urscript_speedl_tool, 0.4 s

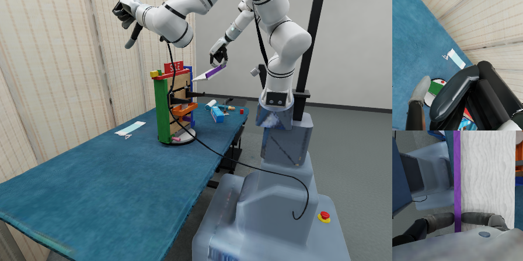R 123 120 1065, 11 97 -20, -81 20 55, 9, tips -1 98 114, -14 108 146, -15 87 76, -34 79 72, -51 80 66. L -236 -21 755, -49 72 49, -21 -65 73, 87, tips 6 71 142, 17 149 151, 21 87 84, 37 78 73, 54 80 67. Camera 486, 0 40 92, 100 1 0

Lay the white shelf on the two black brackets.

speedl(in_tool([0.094, 0.023, 0.061, -0.06, 0.14, -0.12]), a=5) # right
rq_move(255) # right
set_thumb([0.000, 0.000, 0.000]) # right
set_index([0.000, 0.000, 0.000]) # right
set_middle([0.000, 0.000, 0.000]) # right
set_ring([0.000, 0.000, 0.000]) # right
set_little([0.000, 0.000, 0.000]) # right
speedl(in_tool([0.000, 0.000, 0.000, 0.00, 0.00, 0.00]), a=5) # left
rq_move(38) # left
set_thumb([0.000, 0.000, 0.000]) # left
set_index([0.000, 0.000, 0.000]) # left
set_middle([0.000, 0.000, 0.000]) # left
set_ring([0.000, 0.000, 0.000]) # left
set_little([0.000, 0.000, 0.000]) # left
